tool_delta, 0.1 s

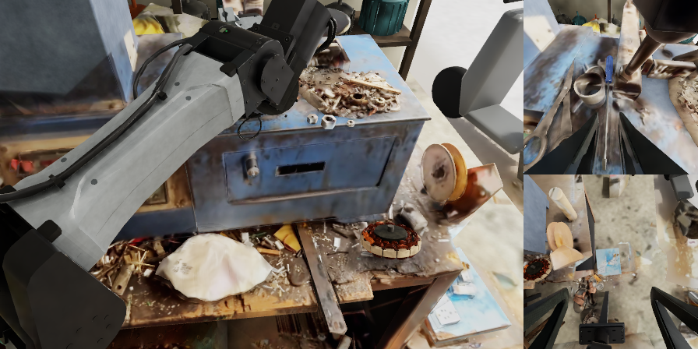R 568 328 412, -6 88 48, 99 0 12, 98. L -31 323 487, -23 56 79, 96 -1 29, 26. Camera 634, 1 72 69, 100 -1 0

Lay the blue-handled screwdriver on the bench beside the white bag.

R500500500500500500501 L491498501500496502501
